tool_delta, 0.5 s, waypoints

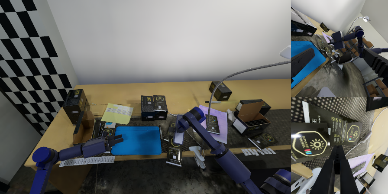R 202 672 462, 14 88 45, 22 -48 85, 0. L -121 539 337, 94 0 33, 24 -70 -67, 82. Base. Camera 744, 0 64 77, 100 -1 0

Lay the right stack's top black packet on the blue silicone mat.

R482430488452487493500 L500500500 B500500500
